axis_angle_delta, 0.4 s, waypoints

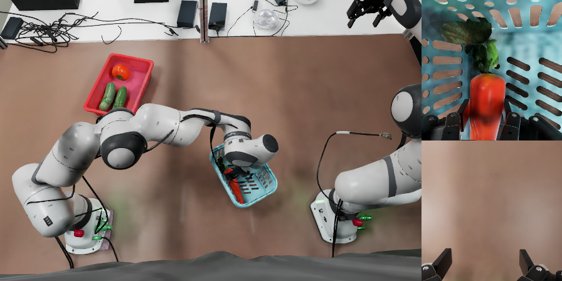R 569 -569 465, -4 -2 -100, 3 -100 2, 88. L 134 -96 32, -6 31 -95, 44 -84 -30, 46. Camera -185 16 1182, 40 -2 -92, -4 -100 1

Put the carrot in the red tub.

left position: 0.0 0.0 0.1; rotation: 0.37 -0.81 -0.46 0.1; gripper: 0.7
